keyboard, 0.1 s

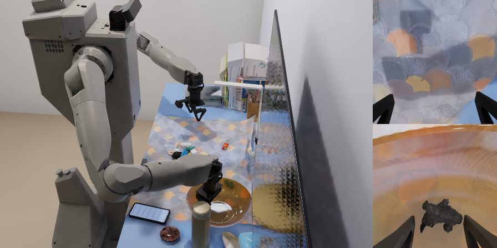R 88 1272 1269, -7 100 5, 60 0 80, 54. L 44 1199 1837, 0 100 -1, -40 1 92, 89. Camera 1304, 0 56 83, 100 0 0

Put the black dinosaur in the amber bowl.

R> z6
